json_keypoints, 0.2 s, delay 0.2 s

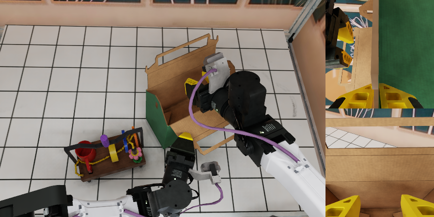R 378 -134 258, 81 43 -39, 47 -88 0, 40. L 244 -102 194, 95 -30 -5, -6 -2 -100, 3. Camera 1 -4 859, 44 -5 -90, -3 -100 5
{"right": {"points": [280.1, -185.1, 304.7, 363.6, -107.0, 257.4, 391.8, -160.0, 257.7]}, "left": {"points": [129.2, -66.6, 200.1, 242.9, -102.3, 182.5, 244.3, -101.9, 205.1]}}

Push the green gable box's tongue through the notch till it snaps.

{"right": {"points": [280.1, -185.1, 304.7, 363.6, -107.0, 257.4, 391.8, -160.1, 257.7]}, "left": {"points": [114.7, -61.2, 200.5, 227.8, -96.8, 171.3, 230.5, -96.3, 216.6]}}
